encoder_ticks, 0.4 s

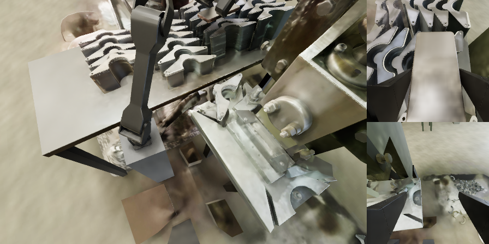R joints 0 69 72 -45 0 0, 345 -228 268, 75 1 -66, 1 -100 0, 86. L joints 43 128 125 -50 21 20, 457 573 171, 65 11 -75, 24 -97 7, 72. Camera 67 3 527, 17 40 -90, 92 -38 1
2052,2830,2873,1539,2045,2048,86,2541,3509,3473,1474,2290,2281,72

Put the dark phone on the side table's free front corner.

2052,2830,2873,1539,2045,2048,86,2542,3506,3471,1478,2293,2286,31
